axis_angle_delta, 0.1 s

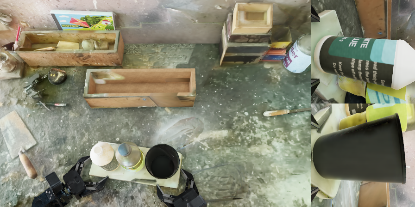R 250 -11 19, 81 54 -24, 53 -84 -10, 89. L 283 222 23, 62 -74 -24, -75 -66 10, 87. Camera 149 -1 891, 39 4 -92, 1 -100 -4

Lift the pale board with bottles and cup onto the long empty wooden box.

right position: -0.2 1.1 1.4; rotation: 0.68 -0.20 0.71 2.0; gripper: 7.8
left position: -0.4 -1.3 1.1; rotation: -0.43 -0.20 -0.88 2.2; gripper: 7.6
